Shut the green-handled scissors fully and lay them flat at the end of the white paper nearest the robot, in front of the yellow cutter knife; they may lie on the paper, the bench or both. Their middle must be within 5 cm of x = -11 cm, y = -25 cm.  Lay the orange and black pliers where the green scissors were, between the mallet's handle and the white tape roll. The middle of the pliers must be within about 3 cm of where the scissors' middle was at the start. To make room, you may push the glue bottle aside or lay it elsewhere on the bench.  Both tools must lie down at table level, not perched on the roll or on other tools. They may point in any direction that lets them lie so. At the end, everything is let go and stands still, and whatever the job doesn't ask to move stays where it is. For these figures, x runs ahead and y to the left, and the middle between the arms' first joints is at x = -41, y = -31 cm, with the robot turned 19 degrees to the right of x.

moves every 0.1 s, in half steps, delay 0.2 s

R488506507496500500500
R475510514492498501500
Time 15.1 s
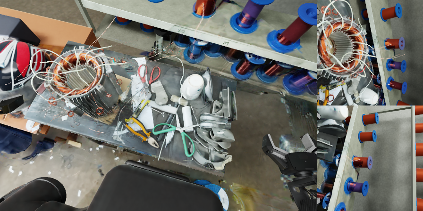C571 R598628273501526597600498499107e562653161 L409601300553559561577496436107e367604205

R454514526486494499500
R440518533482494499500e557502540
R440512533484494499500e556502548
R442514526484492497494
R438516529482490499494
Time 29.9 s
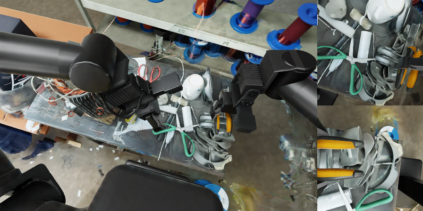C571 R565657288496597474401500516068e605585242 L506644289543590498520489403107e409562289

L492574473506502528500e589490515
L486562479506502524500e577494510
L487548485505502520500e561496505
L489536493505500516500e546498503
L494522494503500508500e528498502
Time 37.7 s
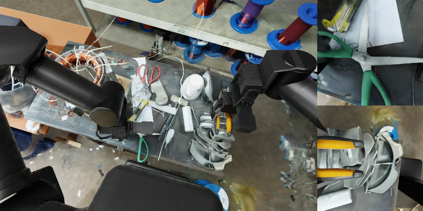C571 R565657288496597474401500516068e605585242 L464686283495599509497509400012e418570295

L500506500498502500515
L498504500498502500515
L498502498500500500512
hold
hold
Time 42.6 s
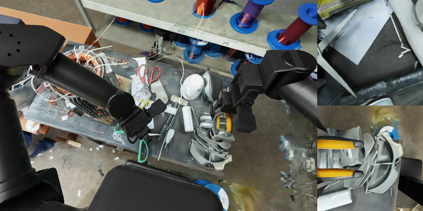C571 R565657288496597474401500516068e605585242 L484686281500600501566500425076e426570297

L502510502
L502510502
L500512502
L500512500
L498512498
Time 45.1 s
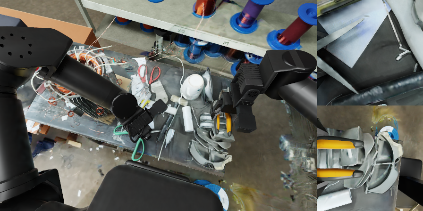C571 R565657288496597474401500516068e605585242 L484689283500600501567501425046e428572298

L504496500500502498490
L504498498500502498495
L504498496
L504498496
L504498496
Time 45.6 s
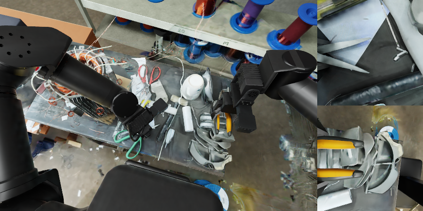C571 R565657288496597474401500516068e605585242 L485688283500600501566501425029e428572298

L506498498498500500519
L508500501498500500519
L515502509500500500528
L521502514500500498518
L525502516500500498511
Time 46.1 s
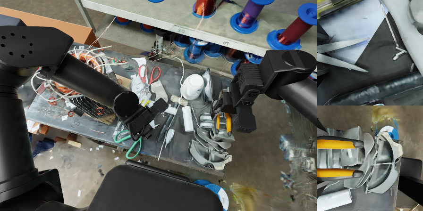C571 R565657288496597474401500516068e605585242 L485689284499600500566501425048e429572298

L519500513
L521498512
L523498516
L527498518
L521498512
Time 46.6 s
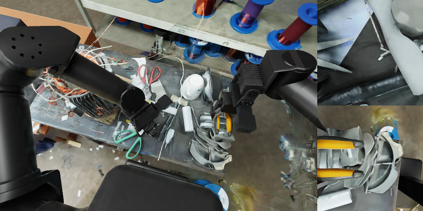C571 R565657288496597474401500516068e605585242 L491689289500600501567500425062e433573298

L512496505500502500490
L508492503500500500490
L508490501500500500475
L504490500500500500480
L504492498500500498469
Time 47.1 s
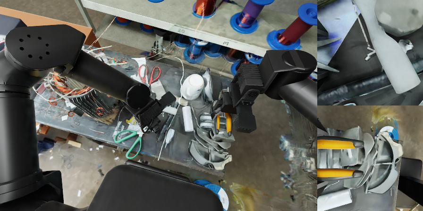C571 R565657288496597474401500516068e605585242 L493689291500600501567501425048e436573298

L500496500500500500478
L498498500500500500470
L498498500500500500480
L498496500500500500489
L498496500500500500489
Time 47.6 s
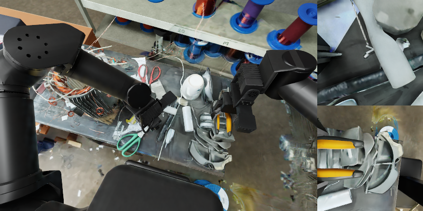C571 R565657288496597474401500516068e605585242 L494688290500600500567500425012e436572298

L500498500500500500489
L498498504
L498498506
L497498512
L495496518
L497496516
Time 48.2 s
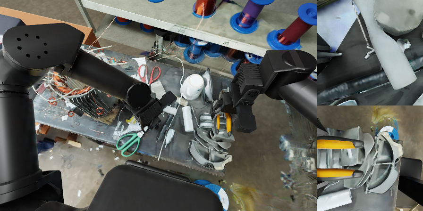C571 R565657288496597474401500516068e605585242 L493688291500600500566500425012e436572298

L499498512
L499498508
L500498506500500500515
L500496504500500500515
L502496502500500500513
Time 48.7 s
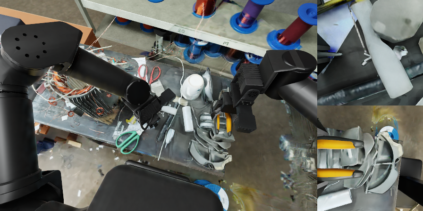C571 R565657288496597474401500516068e605585242 L493688293500600500566500425013e436572298

hold
hold
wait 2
L502488502
L502476500
L502476502
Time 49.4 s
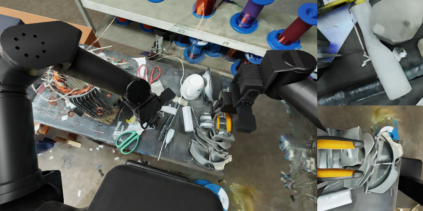C571 R565657288496597474401500516068e605585242 L492687294500600500567500425026e436571298

L500476502502500498514
L500472500500500500514
L500472500500500500509
L502484504
L500494502
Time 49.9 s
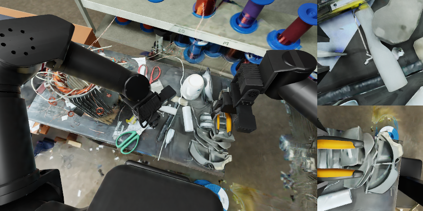C571 R565657288496597474401500516068e605585242 L493681294500600500566500425040e434567297

hold
hold
L506500498e500502500
L523500490502496496500e504506502
L545502481503490492500e510512503
L558504468505486490500e518518505
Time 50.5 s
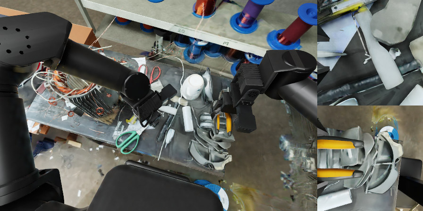C571 R565657288496597474401500516068e605585242 L494680294501600501567500426040e434567297

L563502457505482490500e523524506
L562500449503478492500e527528506
L558498445502474494500e529532506
L546498442500474498500e529532506
L534496443498474500500e528532504
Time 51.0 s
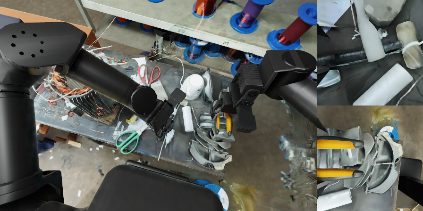C571 R565657288496597474401500516068e605585242 L510679286508599508581498442040e439572298

L522496446498476502500e524530502
L512496453498480504500e520526502
L505498460496486504500e516520501
L502500474498492502500e510512501
L501500488e504506500
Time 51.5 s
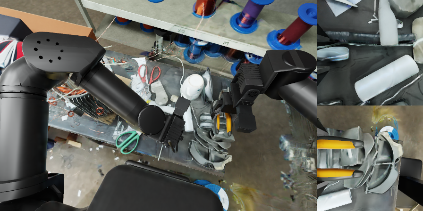C571 R565657288496597474401500516068e605585242 L515678275504600509592500460040e444577299

L502500494
L502502496
L500502496
L500502496
hold
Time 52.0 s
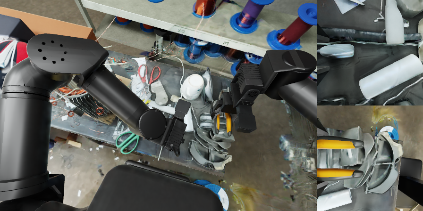C571 R565657288496597474401500516068e605585242 L515678274504600509592500461040e445580299

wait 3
L500508502
L500518504
L500526504e486548503
L500530504e480560504
L500528498
L498524500
L498522502e488538499
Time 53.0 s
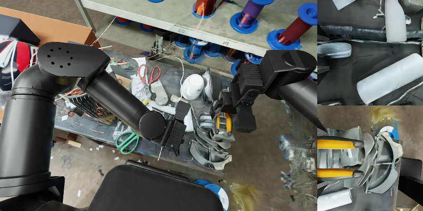C571 R565657288496597474401500516068e605585242 L515683274503600509592500461040e444587299

L498520500e484542499
L498518496
L500514498
L498508502498498500478
L498504502498500500478e492510499
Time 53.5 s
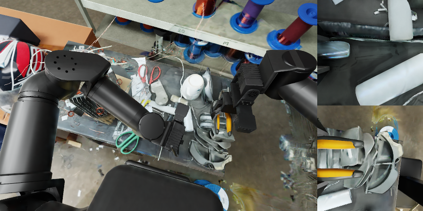C571 R565657288496597474401500516068e605585242 L515687274503600509592500461040e442594299

L498502502500500500485
L498502502500498500494
L498502502500498500494
L498502502500500500494
L498490502500500500505
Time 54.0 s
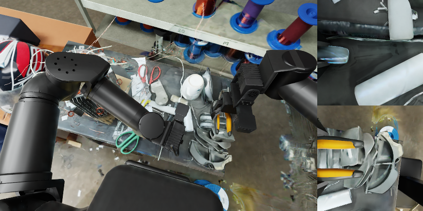C571 R565657288496597474401500516068e605585242 L516687274504600508592500461023e442595299

L498478500
L498476500
L504470504
L502468504
L504470504e490498501
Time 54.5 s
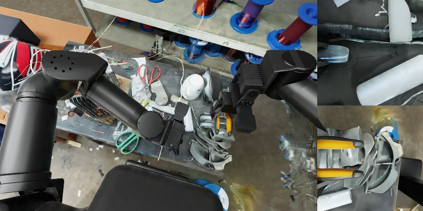C571 R565657288496597474401500516068e605585242 L515684274503600508592500461021e441593299

L502482502e492504501
L502494500
hold
hold
hold
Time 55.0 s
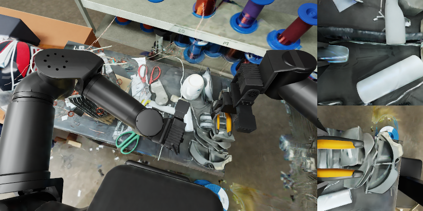C571 R565657288496597474401500516068e605585242 L515680275503600508592500461021e438590299

hold
L492500507502506500500e494486500
L468504523506520498500e480454502
L433504543506532498500e460416499
L404498551504534502500e447396492
L399492546500526504500e449402486
L424490530500514504500e463432487
L463492519502504504500e483468491
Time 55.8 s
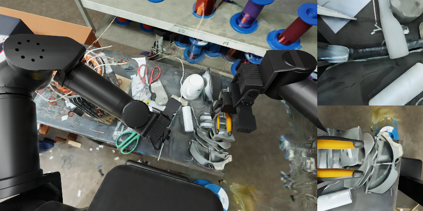C571 R565657288496597474401500516068e605585242 L502682280507600507581498441021e432579299

L490496507
hold
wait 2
L500508502
L500516502
L500524500
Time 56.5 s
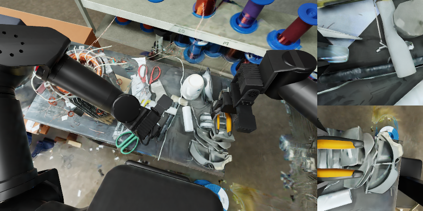C571 R565657288496597474401500516068e605585242 L494681283505600507579500438021e428572298

L500526498
L500524498
L500518498
L500514498
L500514498
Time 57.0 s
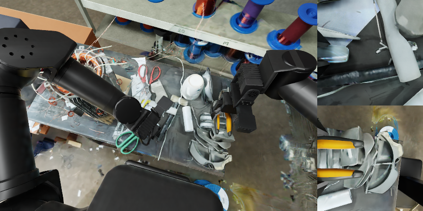C571 R565657288496597474401500516068e605585242 L494685283505600507579501438021e429574298

L500510500500500500514
L500504498500500500513
L502502498500500500509
hold
hold
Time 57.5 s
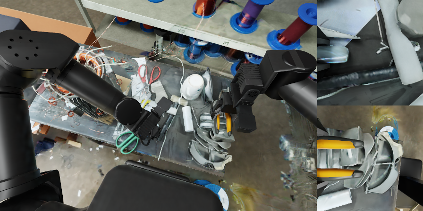C571 R565657288496597474401500516068e605585242 L494687283505600508579501438033e430575298

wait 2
L500490500
L500476500
L500474502
L502472506
L500470504
